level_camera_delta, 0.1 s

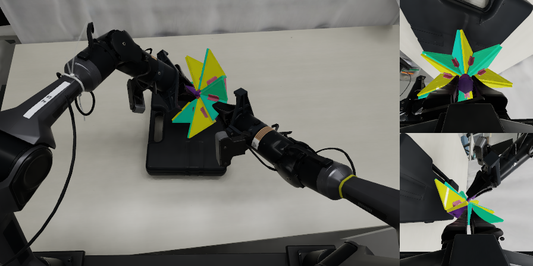R 67 560 340, -58 36 73, -12 -92 36, 4. L -4 575 395, 63 77 12, -22 3 97, 26. Camera 762, 4 90 44, 100 -4 0

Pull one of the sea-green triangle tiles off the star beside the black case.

R515490478503501501496 L501501499500500500474
